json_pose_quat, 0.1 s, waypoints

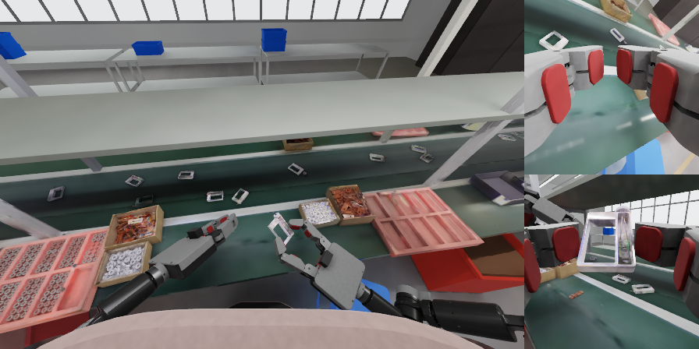R 347 -69 258, 60 78 16, 80 -60 -2, 33. L 401 107 237, 77 -47 -43, -21 -82 54, 21. Base. Camera 80 2 813, 68 -1 -73, 0 -100 1
{"right": {"position": [0.347, -0.069, 0.258], "rotation": [0.345, -0.585, -0.281, -0.678], "gripper": 0.033}, "left": {"position": [0.401, 0.107, 0.237], "rotation": [0.299, 0.844, 0.034, 0.444], "gripper": 0.021}, "base": [0.000, 0.000, 0.000]}

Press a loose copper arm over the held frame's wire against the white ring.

{"right": {"position": [0.348, -0.070, 0.257], "rotation": [0.345, -0.588, -0.277, -0.677], "gripper": 0.024}, "left": {"position": [0.398, 0.122, 0.221], "rotation": [0.265, 0.857, 0.046, 0.440]}}
